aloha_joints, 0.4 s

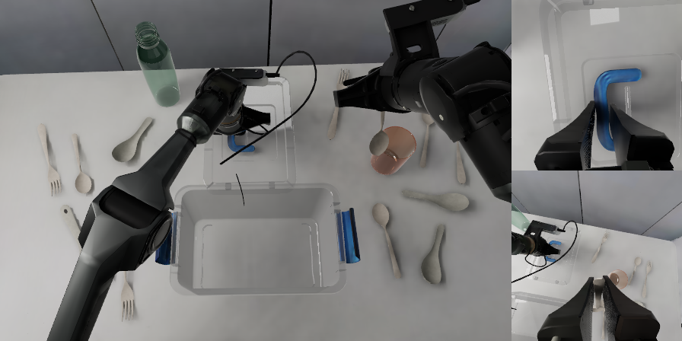R joints 25 90 -96 -14 68 17, 387 -181 334, 59 2 -81, 14 -99 8, 10. L joints -30 151 -135 4 67 -29, 501 41 21, 23 -2 -97, -3 -100 2, 15. Camera 45 10 834, 40 -2 -92, -5 -100 0
[-0.522, 2.631, -2.364, 0.073, 1.164, -0.505, 0.16, 0.434, 1.575, -1.678, -0.245, 1.181, 0.293, 0.11]

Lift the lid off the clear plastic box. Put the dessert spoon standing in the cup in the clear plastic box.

[-0.521, 2.617, -2.341, 0.073, 1.157, -0.506, 0.30, 0.504, 1.580, -1.649, -0.258, 1.181, 0.323, 0.00]
